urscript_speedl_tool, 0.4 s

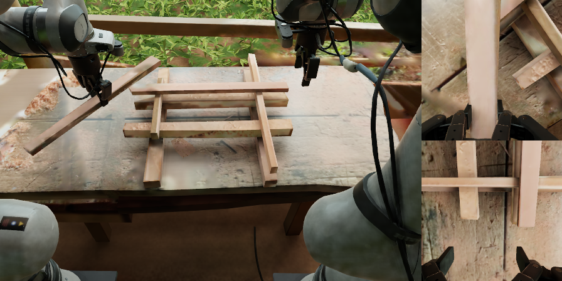R 283 582 765, 3 100 -3, -3 3 100, 89. L -325 639 715, 3 100 0, 81 -3 -58, 37. Camera 797, 1 75 66, 100 -2 0

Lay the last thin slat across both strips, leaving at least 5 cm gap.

speedl(in_tool([-0.129, -0.048, -0.023, 0.00, -0.01, 0.01]), a=5) # right
rq_move(0) # right
speedl(in_tool([0.090, 0.115, -0.003, 0.00, -0.01, 0.38]), a=5) # left
rq_move(255) # left
